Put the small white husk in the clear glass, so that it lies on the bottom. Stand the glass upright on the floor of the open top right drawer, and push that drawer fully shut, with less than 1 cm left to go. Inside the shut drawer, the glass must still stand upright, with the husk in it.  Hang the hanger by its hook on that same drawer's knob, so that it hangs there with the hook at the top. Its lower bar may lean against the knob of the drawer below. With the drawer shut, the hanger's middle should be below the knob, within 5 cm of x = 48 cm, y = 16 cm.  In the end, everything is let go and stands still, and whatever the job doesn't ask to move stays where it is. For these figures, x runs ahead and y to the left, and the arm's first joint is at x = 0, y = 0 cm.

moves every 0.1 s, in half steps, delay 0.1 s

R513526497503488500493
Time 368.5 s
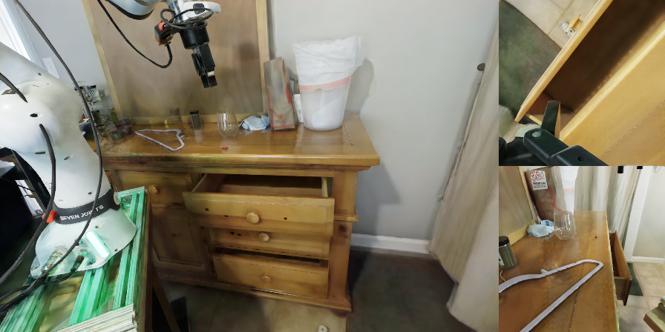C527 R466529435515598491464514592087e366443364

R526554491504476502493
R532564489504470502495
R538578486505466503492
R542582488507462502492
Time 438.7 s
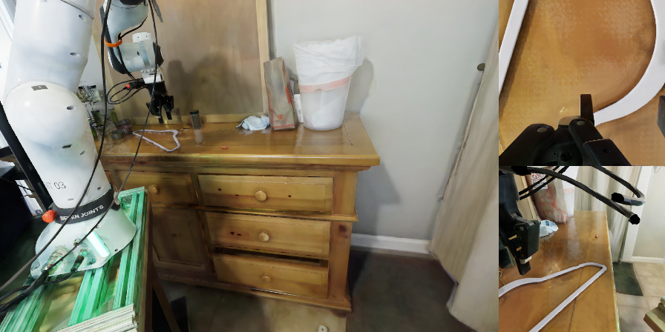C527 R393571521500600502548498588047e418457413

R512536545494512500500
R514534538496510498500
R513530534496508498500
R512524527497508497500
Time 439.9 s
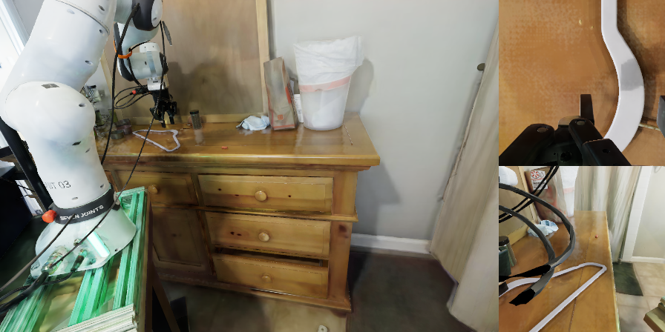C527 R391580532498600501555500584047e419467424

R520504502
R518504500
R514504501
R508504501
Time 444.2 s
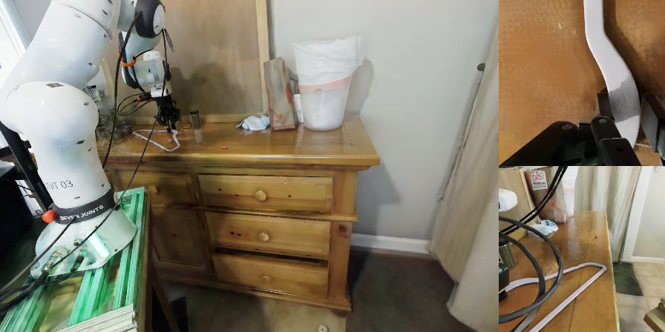C527 R393587534500600500557500582023e418471428

R500500500500500500479
R500500500500500500479
R500500500500500500480
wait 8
R500452500
R500406500
R500362500
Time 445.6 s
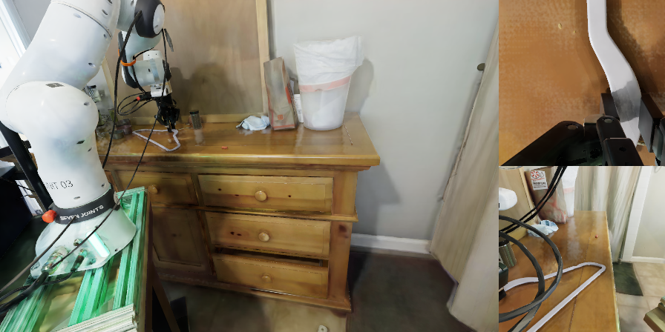C527 R393586534500600500557500582020e418470427

R502336496
R511328485
R518334477
R542358454497494500490
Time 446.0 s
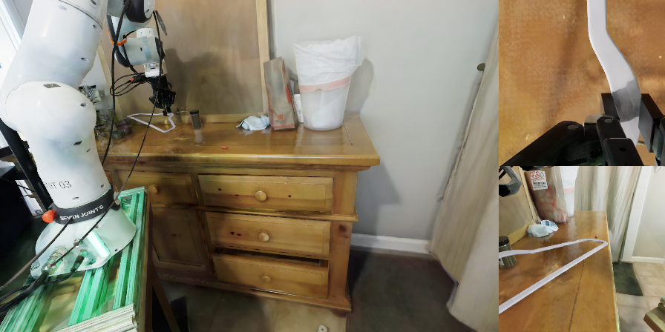C527 R393563534500600502557499582020e416462420

R562378434497488500490
R574418420496482501490
R577450411494480500490
R570472409496480498490e467446421
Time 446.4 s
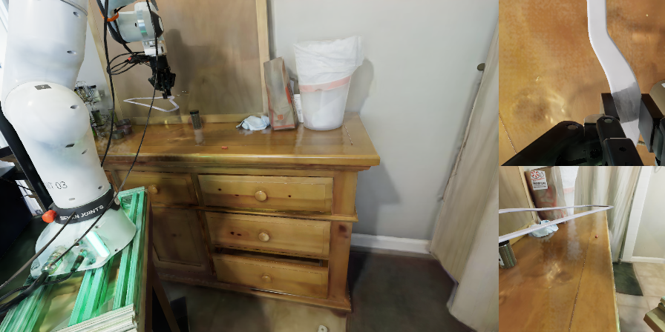C527 R401545527499600502552499585020e414453410

R549484430496486498490e468460441
R545488433499486498490
R550490435502486499490
R561494430502484499490
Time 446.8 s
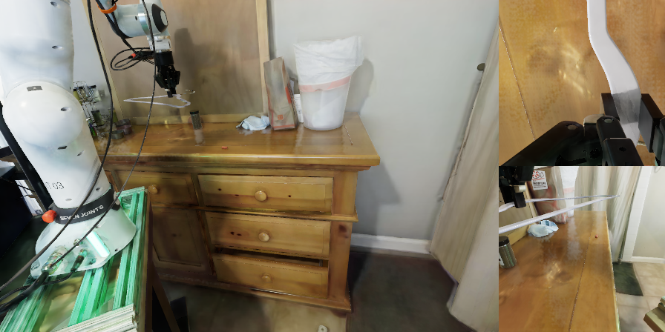C527 R410544516499600499545501589020e411447401

R552494443503488497490
R554494444503488497490
R553492439503486497490
R561492433502484499490
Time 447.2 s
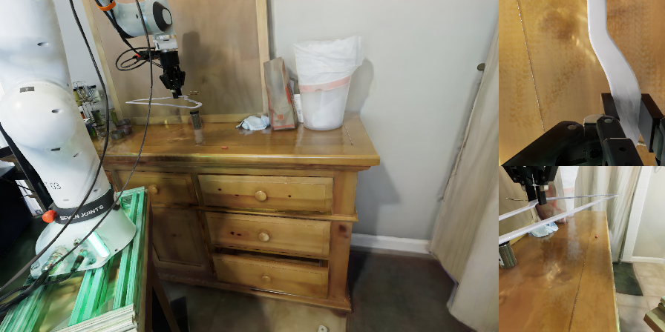C527 R418544507499600499539501592020e407444394

R550490447502488499490
R551490446503486497490
R553492445503484497490
R561494438503482497490
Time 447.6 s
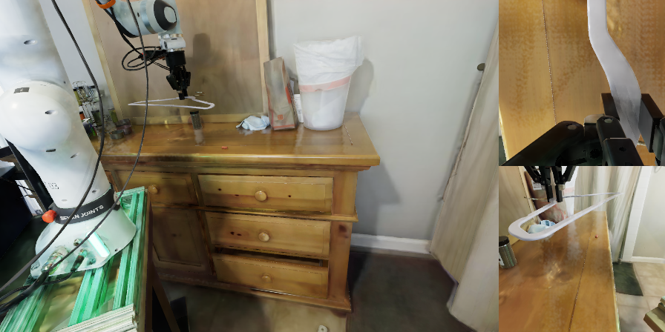C527 R427544499499600499532501595020e402441388

R550494450503488497490
R552494451502486499490
R554494449502484499490
R560494444503482500490
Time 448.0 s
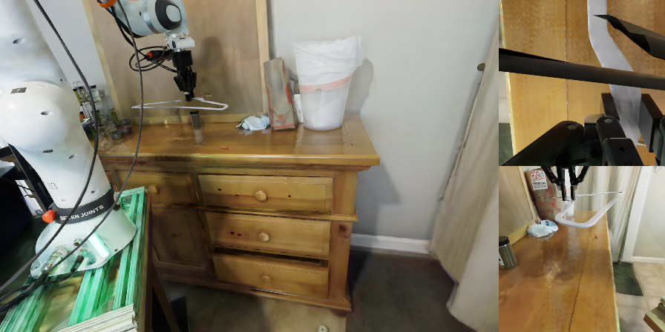C527 R435545490500600499526501597020e397440384

R548494457503486500490
R552496456507486499490
R554496455512486495490
R563498447515484496490
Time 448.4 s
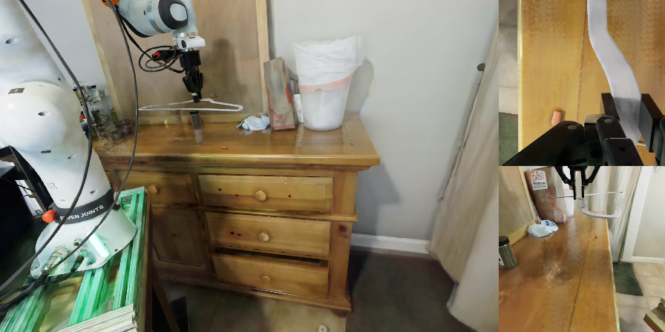C527 R444545482500600500519500598020e394439381

R549496456512486495490
R552496456513486494490
R555498456516484494490
R564500451517482496490
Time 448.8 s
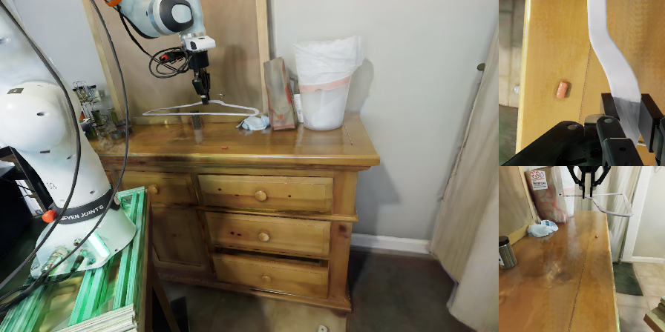C527 R453546475501600507513493599020e391439378

R550498460513486497490
R553500461515486496490
R556502464516484494490
R563504457519482495490
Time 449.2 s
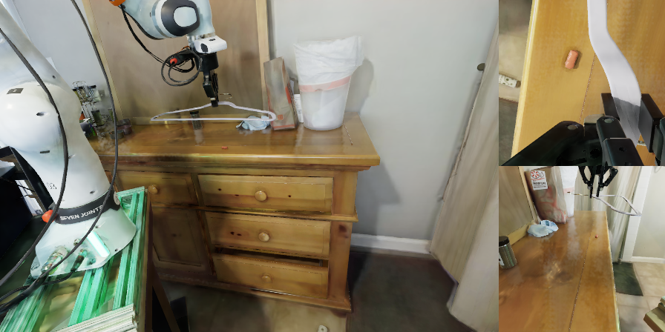C527 R463547467502599514506486599020e389438375

R550502466515486496490
R554504465515486496490
R558504467515484496490
R567506462517482496490
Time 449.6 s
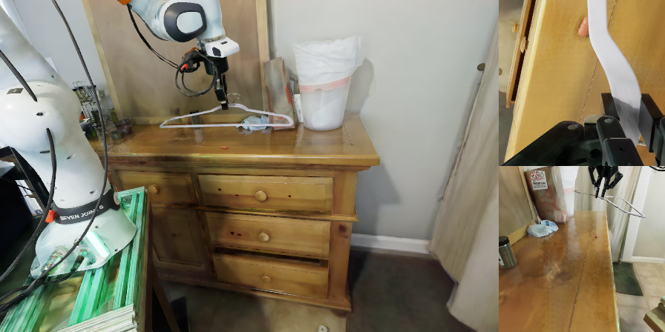C527 R472549460504597522499478597020e389438372

R552504472513484497490
R554512470515484496490
R555520469516482494490
R563528463519480495490
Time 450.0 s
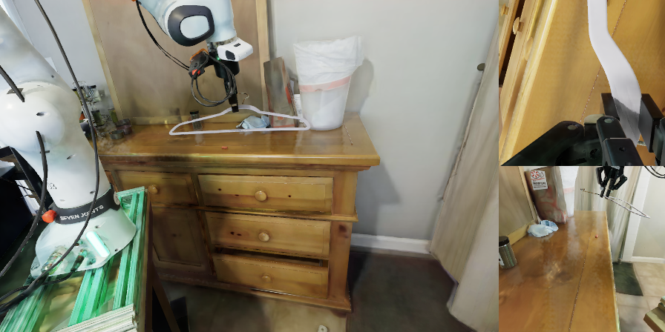C527 R481550453504595530492470595020e391438371

R551526473514484498490
R548534473516484497490
R548542473519484497490
R553550466522484495490
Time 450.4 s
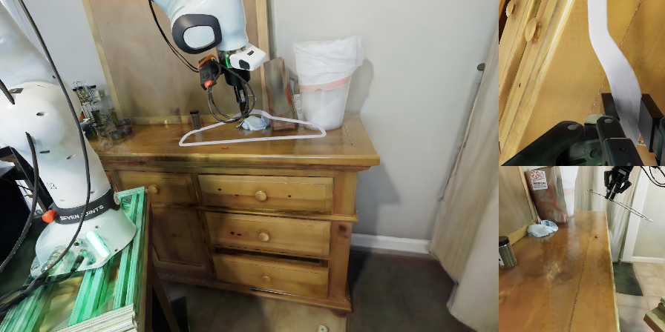C527 R488553445504592539486462591020e394438370

R542542475517486496490
R539548475519492495490
R536554475525496495490
R535564468529500494490
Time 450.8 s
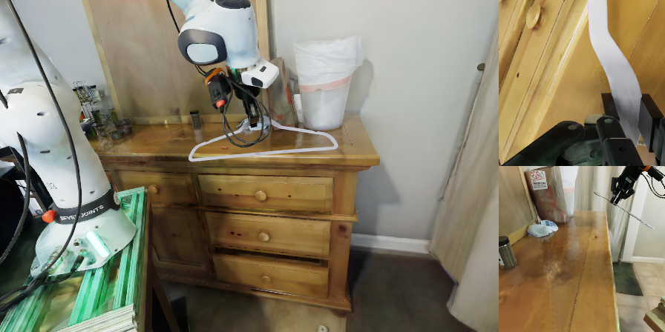C527 R494559437504587549481452586020e400438370

R529552476520500496490
R526558472519500497490
R521562475521500498490
R520570470529500497490
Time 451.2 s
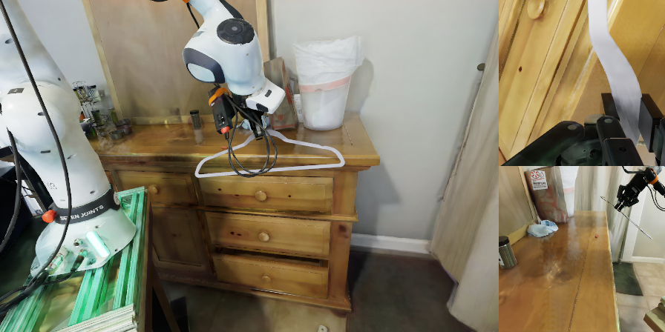C527 R497567430508580559483442580020e406439371

R516558476523498499490
R518562469524498498490
R518564472526500497490
R518572466530500495490
